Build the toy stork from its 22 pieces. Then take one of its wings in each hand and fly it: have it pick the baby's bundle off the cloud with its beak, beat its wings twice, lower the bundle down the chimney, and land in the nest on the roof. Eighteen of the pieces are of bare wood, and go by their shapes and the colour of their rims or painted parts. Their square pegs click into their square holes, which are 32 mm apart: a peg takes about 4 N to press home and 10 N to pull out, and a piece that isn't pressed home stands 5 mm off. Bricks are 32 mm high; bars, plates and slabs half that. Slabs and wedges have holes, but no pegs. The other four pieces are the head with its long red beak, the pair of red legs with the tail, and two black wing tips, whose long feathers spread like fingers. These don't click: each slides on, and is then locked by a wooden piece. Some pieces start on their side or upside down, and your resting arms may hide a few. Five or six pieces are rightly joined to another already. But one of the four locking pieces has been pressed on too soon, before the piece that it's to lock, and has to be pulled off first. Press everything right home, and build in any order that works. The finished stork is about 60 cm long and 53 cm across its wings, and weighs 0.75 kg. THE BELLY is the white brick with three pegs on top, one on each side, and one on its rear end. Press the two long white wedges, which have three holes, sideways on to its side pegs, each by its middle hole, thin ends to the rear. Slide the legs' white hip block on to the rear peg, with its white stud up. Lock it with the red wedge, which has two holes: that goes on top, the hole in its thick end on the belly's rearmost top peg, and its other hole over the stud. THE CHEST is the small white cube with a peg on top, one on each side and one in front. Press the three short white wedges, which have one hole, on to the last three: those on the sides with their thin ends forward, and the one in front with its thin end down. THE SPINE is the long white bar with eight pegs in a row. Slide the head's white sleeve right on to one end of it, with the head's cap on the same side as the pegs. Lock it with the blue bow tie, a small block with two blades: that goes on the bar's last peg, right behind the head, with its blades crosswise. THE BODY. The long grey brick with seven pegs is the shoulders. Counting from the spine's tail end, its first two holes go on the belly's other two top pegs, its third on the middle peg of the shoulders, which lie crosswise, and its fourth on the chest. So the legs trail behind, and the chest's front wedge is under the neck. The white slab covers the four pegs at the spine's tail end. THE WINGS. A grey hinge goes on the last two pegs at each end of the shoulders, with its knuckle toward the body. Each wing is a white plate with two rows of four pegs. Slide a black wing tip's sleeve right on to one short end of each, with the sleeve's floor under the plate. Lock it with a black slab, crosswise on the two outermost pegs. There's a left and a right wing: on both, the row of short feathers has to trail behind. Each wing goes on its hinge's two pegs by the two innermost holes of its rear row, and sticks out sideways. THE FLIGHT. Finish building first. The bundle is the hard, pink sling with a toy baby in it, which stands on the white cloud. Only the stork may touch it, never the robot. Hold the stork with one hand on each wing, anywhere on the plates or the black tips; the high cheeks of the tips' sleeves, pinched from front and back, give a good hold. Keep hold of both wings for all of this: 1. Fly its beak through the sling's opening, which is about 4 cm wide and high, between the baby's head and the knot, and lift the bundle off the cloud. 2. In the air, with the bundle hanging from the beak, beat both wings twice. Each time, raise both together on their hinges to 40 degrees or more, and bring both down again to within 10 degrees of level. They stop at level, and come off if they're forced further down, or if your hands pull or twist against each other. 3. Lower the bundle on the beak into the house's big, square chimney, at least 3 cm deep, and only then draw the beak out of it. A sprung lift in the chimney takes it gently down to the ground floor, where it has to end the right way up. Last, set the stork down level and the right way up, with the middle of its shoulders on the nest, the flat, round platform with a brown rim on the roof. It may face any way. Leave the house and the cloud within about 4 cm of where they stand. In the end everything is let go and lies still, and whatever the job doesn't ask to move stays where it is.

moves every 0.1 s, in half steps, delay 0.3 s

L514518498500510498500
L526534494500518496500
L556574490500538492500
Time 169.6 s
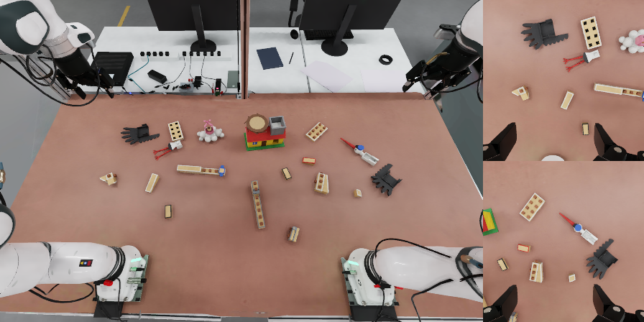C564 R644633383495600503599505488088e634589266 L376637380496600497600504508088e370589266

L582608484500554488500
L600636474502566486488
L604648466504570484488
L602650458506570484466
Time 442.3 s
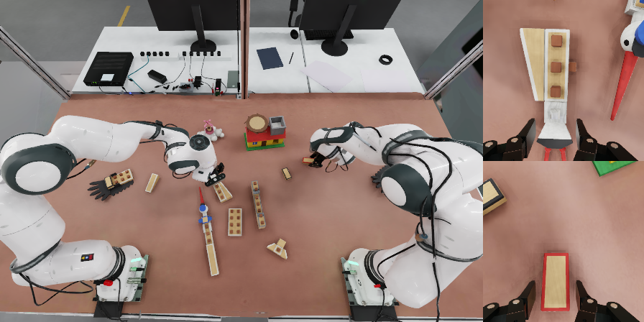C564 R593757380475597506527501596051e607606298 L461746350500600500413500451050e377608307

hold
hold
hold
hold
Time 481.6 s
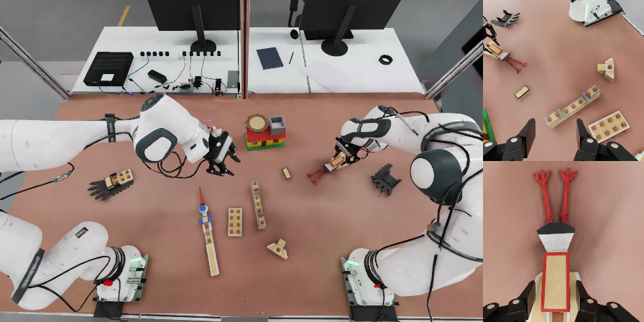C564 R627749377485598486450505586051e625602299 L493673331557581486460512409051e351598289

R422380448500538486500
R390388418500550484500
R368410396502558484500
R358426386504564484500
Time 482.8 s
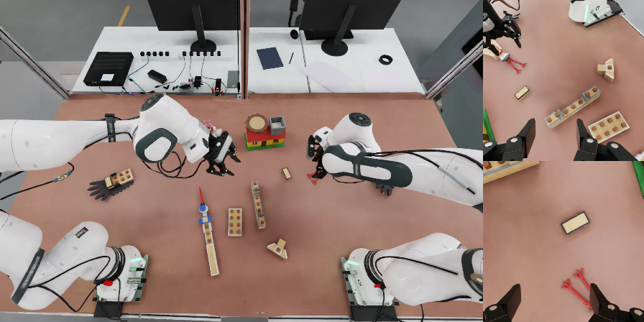C564 R578719349488599496521506598082e628588262 L493673331557581485460512409051e351598289

R356510418516570496500
R352518420516570496500
R352532426516568500500
R386528456512550500500
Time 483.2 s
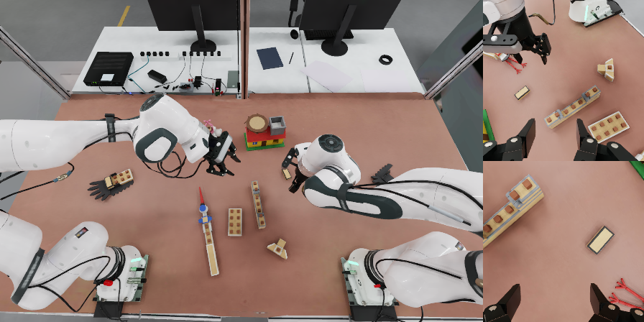C564 R554719333491600504555502583082e625588257 L493673331557581485460512409051e351598289

R380534460510548502500
R410524482508534502500
R390532472510540504500
R410524480508530504500
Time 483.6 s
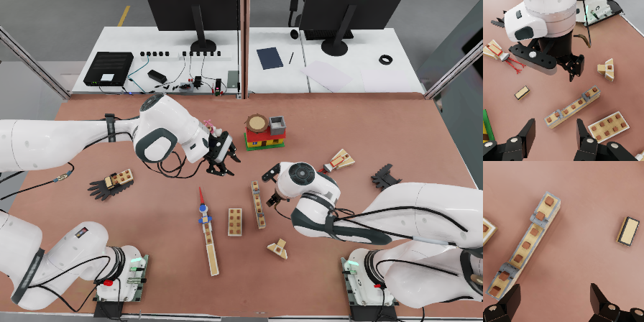C564 R536723319495599512578496562082e619589257 L493673331557581485460512409051e351598289

R388534462510540506500
R410526474508530506500
R388542460510540506500
R368556446510548508500
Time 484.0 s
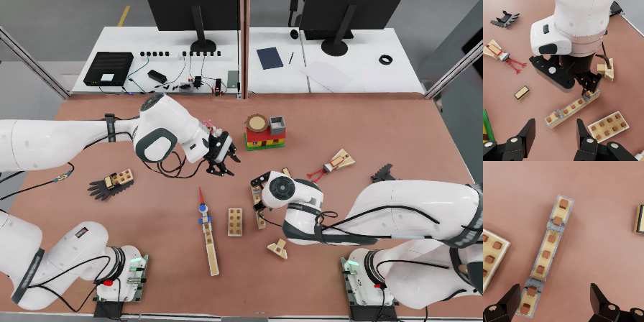C564 R525727313497599515588495546082e612591264 L493673331557581485460512409051e351598289

R352578438512554508500
R344598432512556508500
R368596452512546506500
R392586474510536506500
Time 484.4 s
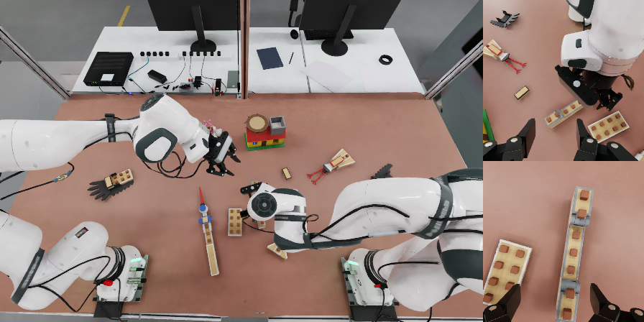C564 R511733305497598519596497527082e603595270 L493673331557581485460512409051e351598289

R426554500510522504500
R452522518510514504500
R470500526510508504500
R480488524510504504500
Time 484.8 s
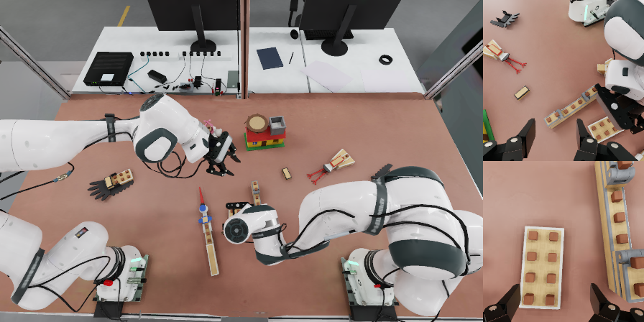C564 R495746293500598522600499505083e587605275 L493673331557581485460512409051e351598289

R484486518510504502500
R486488516510502502500
R488490510508502502500
R490494504
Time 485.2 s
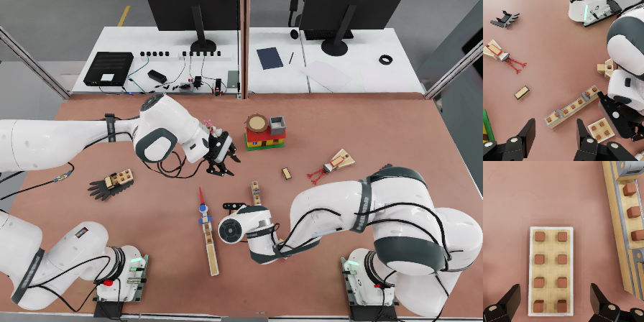C564 R492749294501598522600499501083e583609276 L493673331557581485460512409051e351598289

R496500500
hold
hold
hold
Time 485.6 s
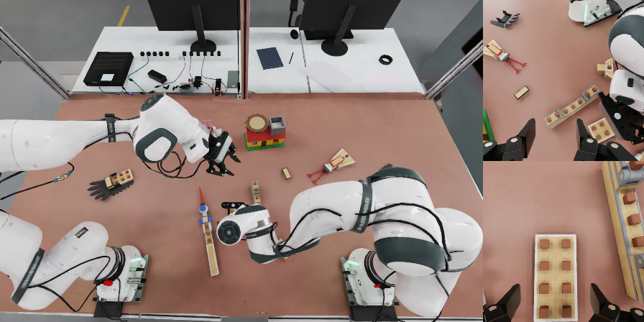C564 R491747296500597526600500500083e583609276 L493673331557581485460512409051e351598289

hold
hold
hold
hold
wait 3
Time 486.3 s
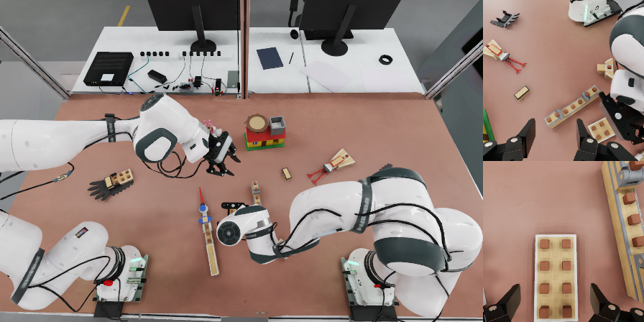C564 R491748296500597526600500500083e583609276 L493673331557581485460512409051e351598289

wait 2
R498518504
R498538510498500502500
R498556514
R496566518
R494562520
R492552518
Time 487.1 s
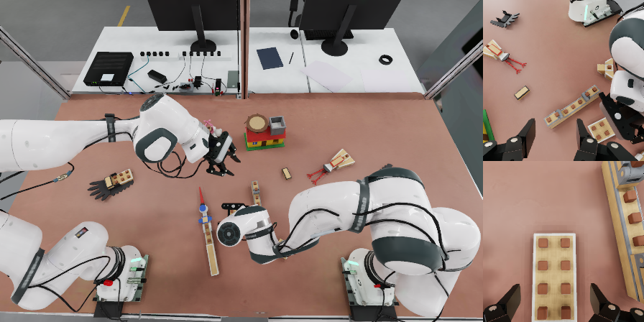C564 R491750296500597526600499501083e582610277 L493673331557581485460512409051e351598289

R490530514
R490514508
R490502506
R492498506
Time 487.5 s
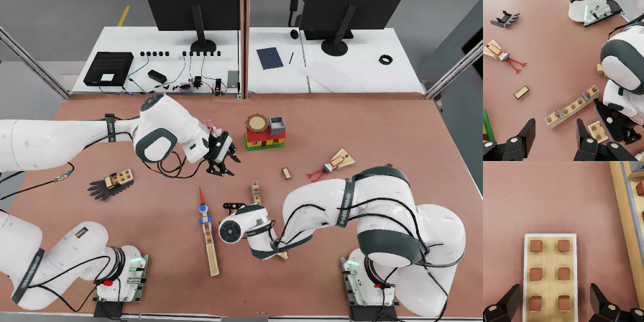C564 R492759298501597525600499500083e578614279 L493673331557581485460512409051e351598289

R494498504
R496498504
hold
hold
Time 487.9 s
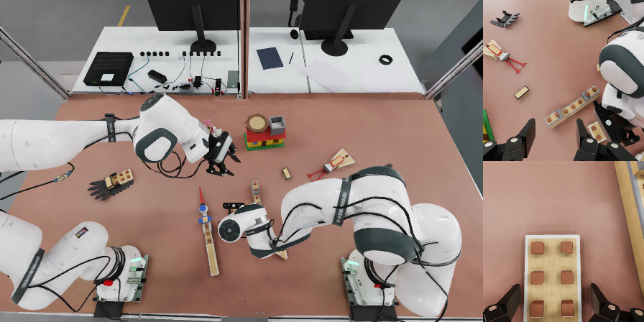C564 R491760299501597525600499500083e577616280 L493673331557581485460512409051e351598289

hold
hold
hold
R504498500
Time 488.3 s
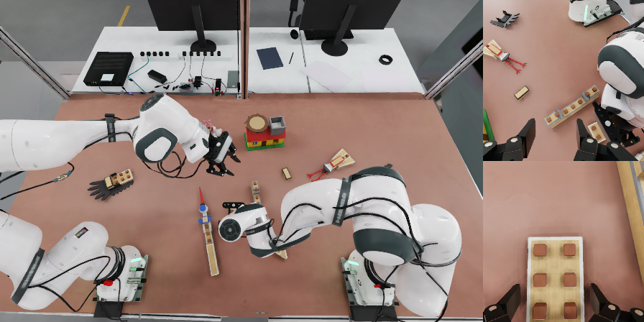C564 R490760299499597525600501500083e577616280 L493673331557581485460512409051e351598289

R504498500
R504498500
R504498500
R504498500
R504498500500500500460
R504498498500500500460
R504498498500500500460
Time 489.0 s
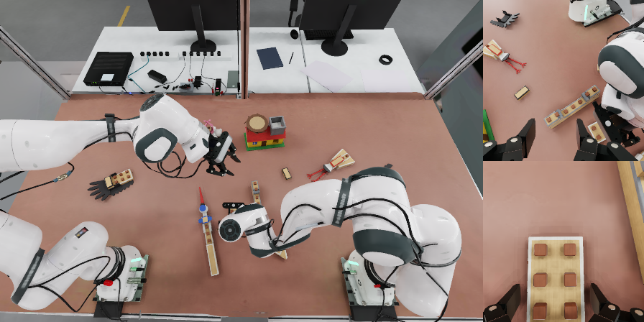C564 R490760299499597525600501500083e577616280 L493673331557581485460512409051e351598289

R502498500500500500460
R502498500500500500460
R502498500500500500460
R502498500500500500460
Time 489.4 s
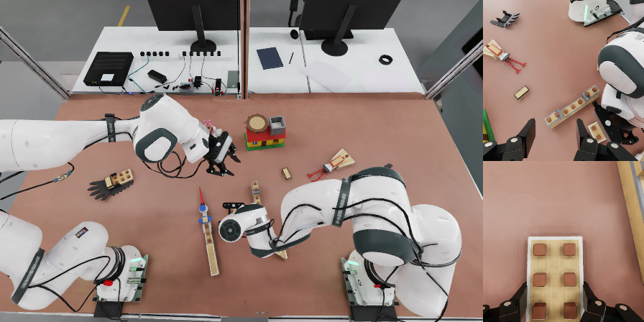C564 R490760299499597525600501500064e577616280 L493673331557581485460512409051e351598289

hold
hold
hold
hold
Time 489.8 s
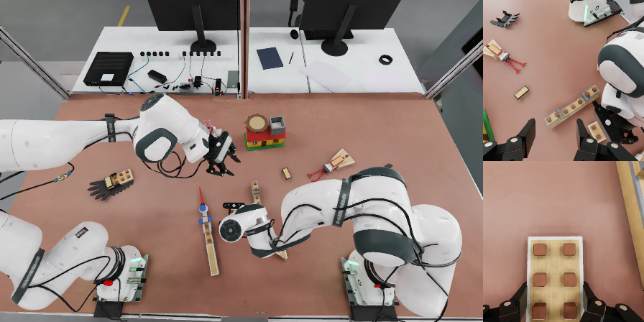C564 R491760299499597525600501501064e577615280 L493673331557581485460512409051e351598289

R498486500 L492508508488490512500
R498474500 L486514514476482524500
R500440504504494500490 L482538524460468542500
R504410508508488496490 L484558534450458556500
R516380526526464486490 L502562530464464550500
R526360542544442476490 L518554522482472538500
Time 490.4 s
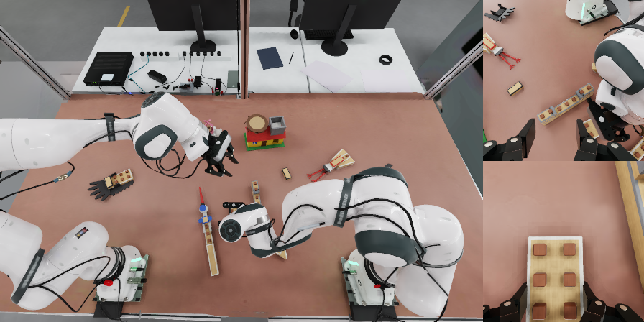C564 R490758299498597526600502501064e578614279 L491675331553582479462502408051e352598290

R534352558562424464490 L522524512498482524500
R538356564572416454490 L512508506502488516500
R538364568576416442490 L502498508504490510500
R536372572578420434490 L496494510504492508500
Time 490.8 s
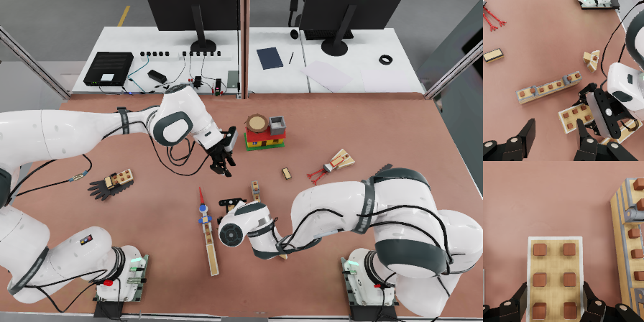C564 R490745304497593536599498513064e583608275 L489684334540586467475476406051e364598293

R534380576580428424490 L496496510502492506500
R530384578580436418490 L496496508502492508500
R528394576580446412490 L496498508502494506500
R526400574578454408490 L498498504504496506500
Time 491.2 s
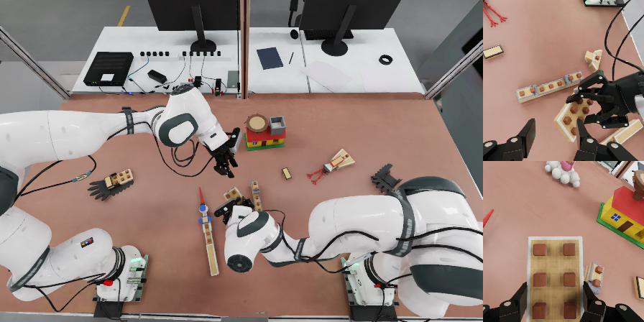C564 R495721316494570571578458547064e591600266 L491686333538587468478475406051e368597292

R522424560566466420490
R516444546552478434490
R508472526532488456490
R500490514518494472490
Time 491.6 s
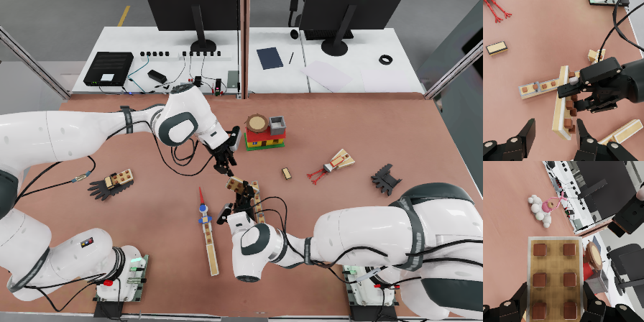C564 R499704327493537593538415537064e592599263 L490685334536588470482475405051e369597290

R496500506508498482490
R494502504506500486490
R494502504504502488490
R494502502504502490490 L502498496
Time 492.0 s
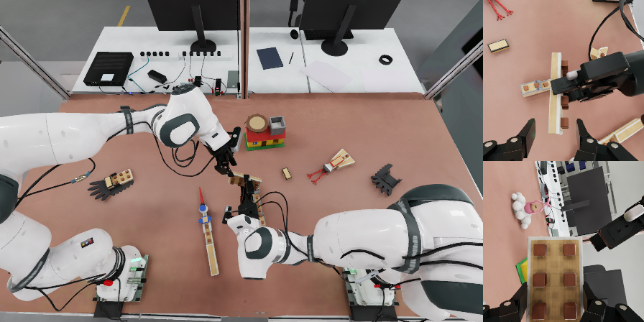C564 R502699332491523597519405525064e592599262 L490685334535589472483476404051e370596289

R492504502502502492490 L502498496
R490506502 L504498496
R492504502 L504498496
R494504502 L504498496
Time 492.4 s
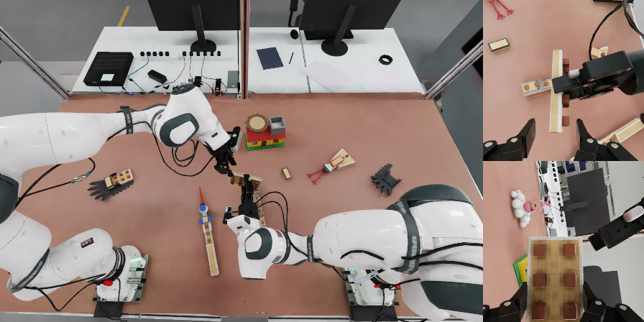C564 R502698332492522597516404523064e592599262 L490685335535589472483476404051e370596289

L504498496
L502498496
R504498500 L502498498
R506498498
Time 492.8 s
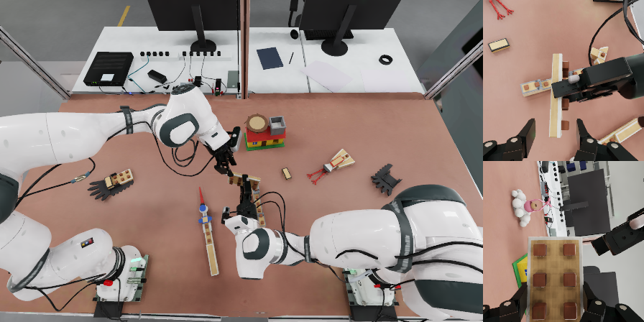C564 R501699332492521597514404522064e590600262 L490686335535589471483476404051e370596289

R506498498
R506500498
R506500498
R506500498
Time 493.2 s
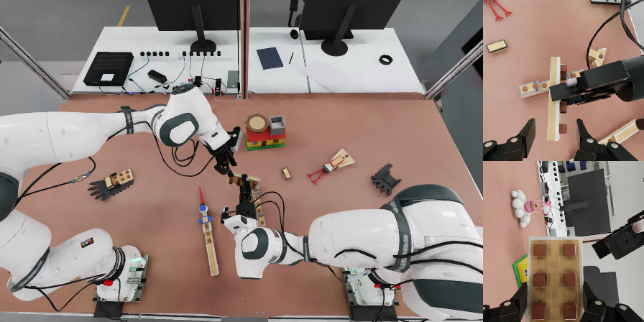C564 R500699332492521597514404522064e590600262 L491685334536588470482475405051e369596290

R506500498
R506498498
R504498498 L498502502
R502496498 L498502502
R502496498 L498502502
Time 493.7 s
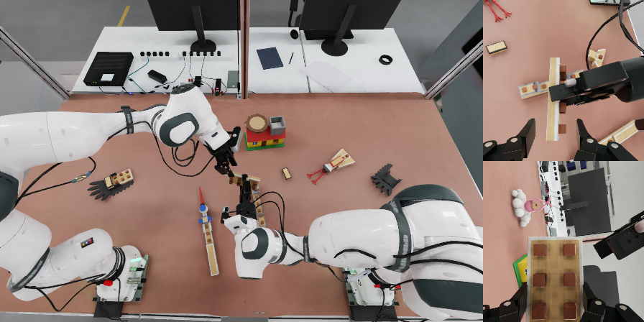C564 R500699332493522597514404523064e590600262 L491685334536588470482475405051e369596290

R502496498 L498502502
L498502502
L498502502
L498502502
L506520496502500498500
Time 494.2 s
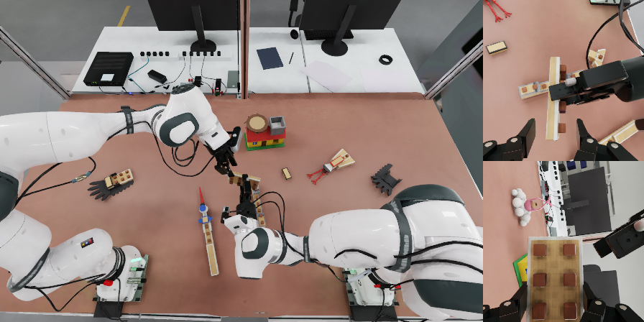C564 R501699332493522597515404523064e590600262 L491685334536588470482475405051e369596290

L514536490
L522554484
L528568480
L528566482
L524558484
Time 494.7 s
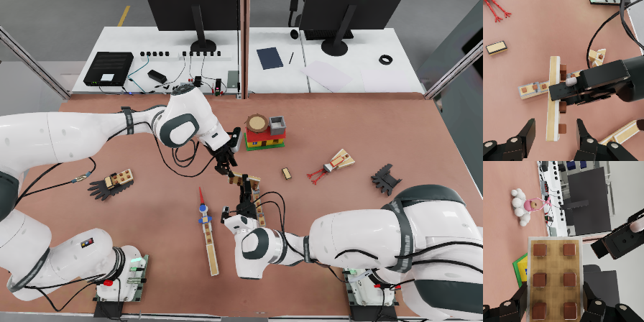C564 R501699332493522597515404523064e590600262 L491686333536588470482475405051e370596290

L518540490
L512526496
L508518500
L506514502
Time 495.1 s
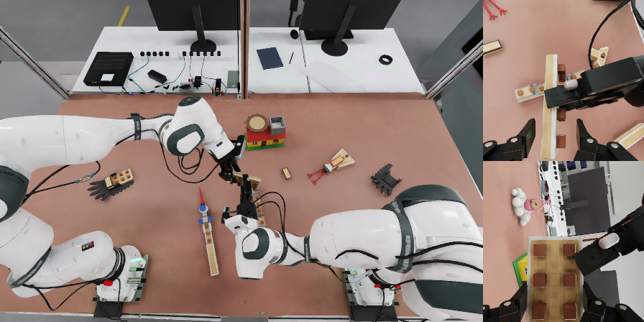C564 R501699332493522597514404523064e590600262 L494693331536589471481476405051e372597292

L506514502
L506514502
L506514500
L506510498
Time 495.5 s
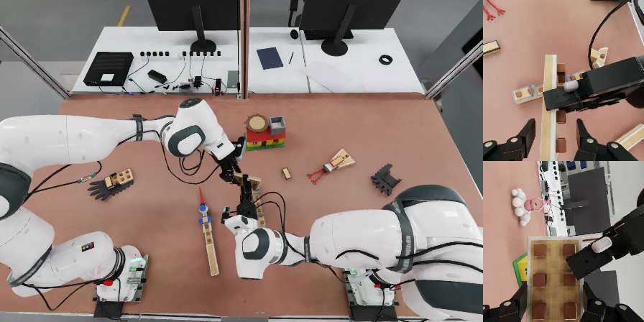C564 R501699332493522597514404523064e590600262 L495694330536588470480476405051e372598293

L504506498
hold
hold
hold
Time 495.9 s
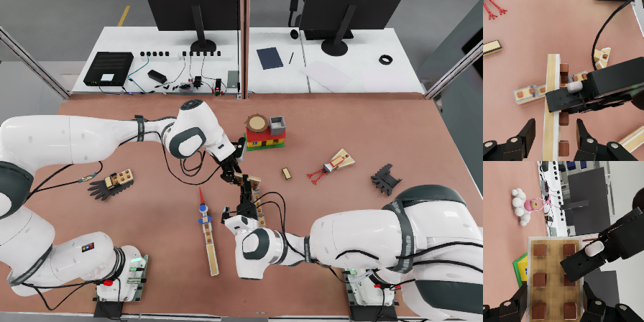C564 R501699332493522597514404523064e590600262 L495696330537588471481476405051e372599294

hold
hold
L498498502502500500460
L498498502502500500460
L498498500502500500460
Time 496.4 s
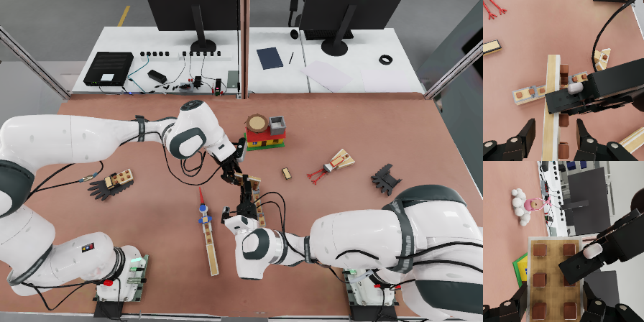C564 R501699332493522597514404523064e590600262 L496696330537588470482476405051e372599295

L498498500502500502466
L498498500502500500472
L498498500502500500472
L498498500502500500472
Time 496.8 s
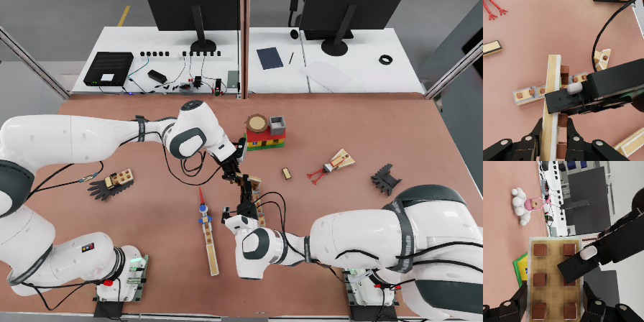C564 R501699332493522597514404523064e590600262 L496696330537588471482476405028e372599295

L498498500
L498498500
L498500500
L498500502
R498502502500498500519
R498502502500498500519
R498502502500498500519
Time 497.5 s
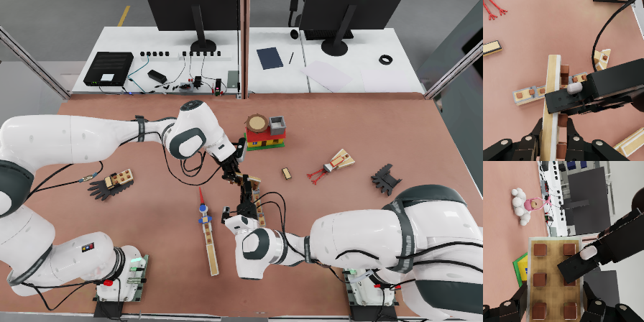C564 R501699332493522597514404523064e590600262 L496696330537588471482476405028e372599295

R498500502502500500513
R500498504
R500498504
R500498504
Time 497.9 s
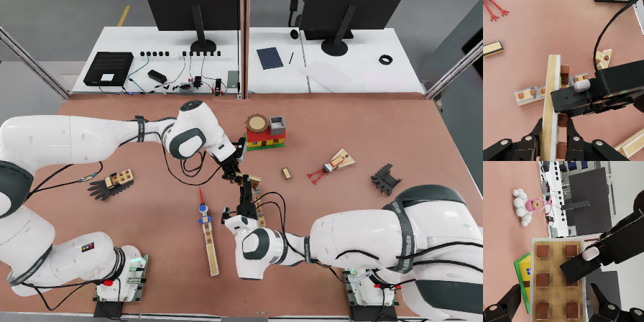C564 R501699332493523597514404523082e590600262 L496696331538588472482477404028e372599294

R500498504
R500498504
R500498504
hold
R500498488
R500496474
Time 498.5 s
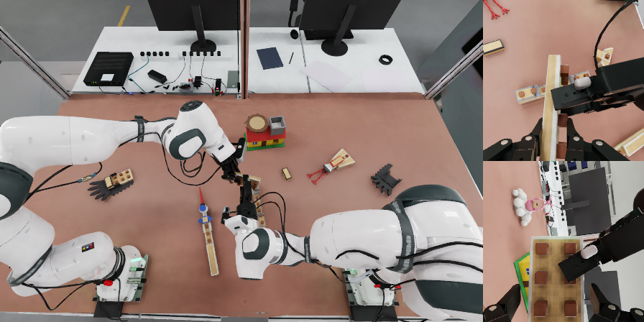C564 R501699332493522597514404523083e590600262 L495696331537589472482478404028e372598293

R506490446
R512486422498500502500
R552492426490506512500
R594498440482512522500
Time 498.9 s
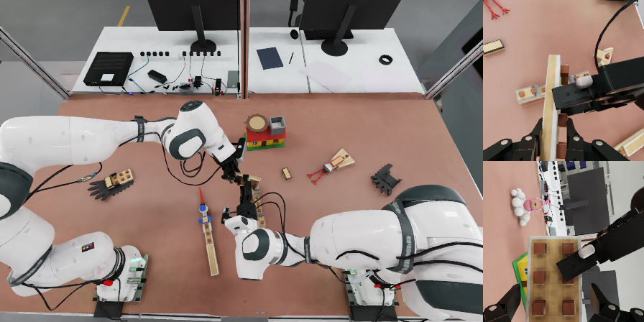C564 R501698331493521597514404522083e591600262 L495696331537589472482478404028e372598293

R648508476474520538500
R684518502466524548500
R708528518460528554500
R720530528458532556500
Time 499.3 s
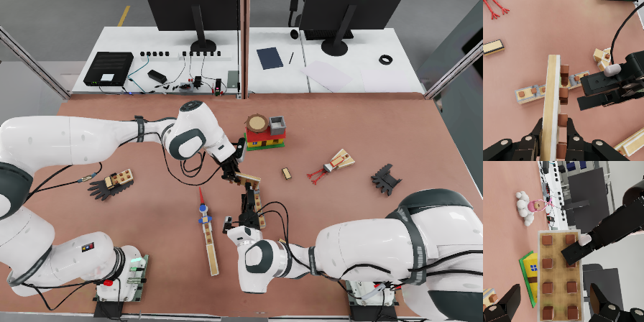C564 R505699323493524597519405524083e594597259 L495696331537589472482478404028e372598293

R720532530460538558500
R714534530460540560500
R702538540460544560505
R690540550460546560505
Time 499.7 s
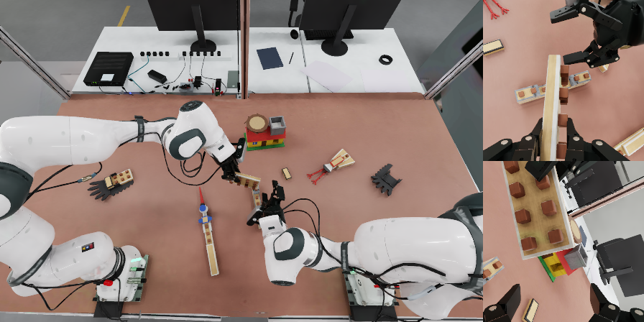C564 R531704327497538593544417535083e612590256 L495696331537589472482477404028e372598294

R676540566464546558505
R664538578468546556500
R662540578470546552500
R660540576472546550500
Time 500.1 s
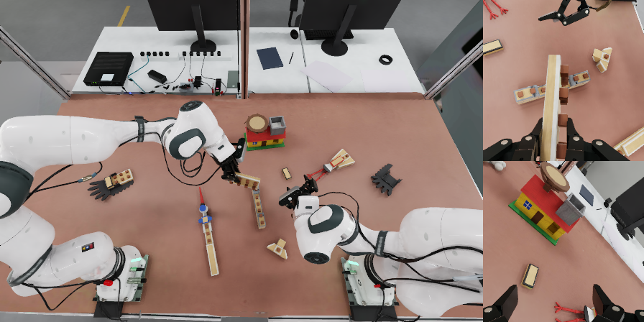C564 R561710336505555584571439536088e632588251 L495697331537588472482477404028e372599294

R660540566474548546500
R662538558474548544500
R664538546476548540500
R666540542478548538500
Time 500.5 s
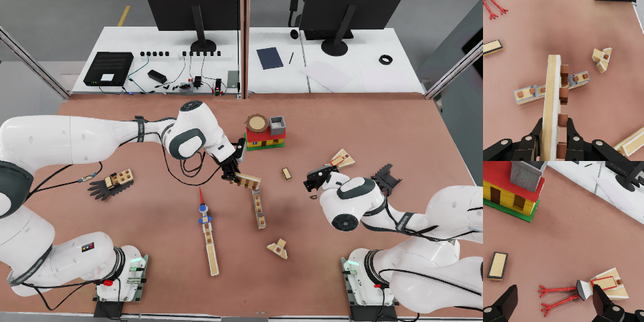C564 R584716347508567574588460526088e641588249 L495697331537588471482477404028e372599294

R670544536478550536500
R672548530478552534500
R676552518478554530500
R678554510478554528500
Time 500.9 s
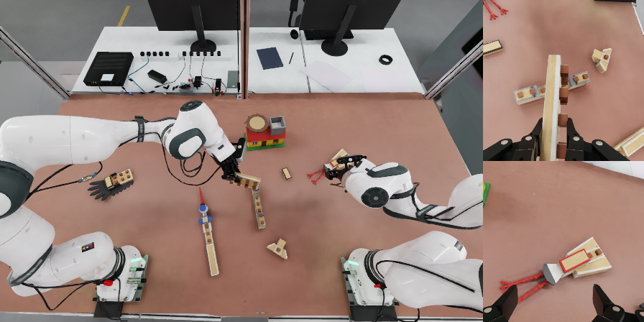C564 R614723355512578561598481505088e645588251 L495696331537588471482477404028e372599294

R678556496478556526500
R678556488478560526500
R678560484476564524500
R680562484478566522500
